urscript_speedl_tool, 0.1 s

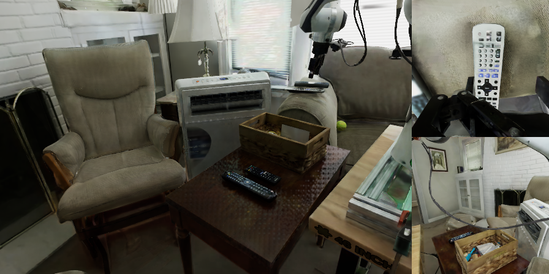R 541 294 1258, -7 99 10, -65 3 -76, 76. Camera 523, -3 44 90, 100 7 0

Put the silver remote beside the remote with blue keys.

speedl(in_tool([-0.003, -0.015, 0.024, 0.00, 0.00, 0.00]), a=5)
rq_move(37)
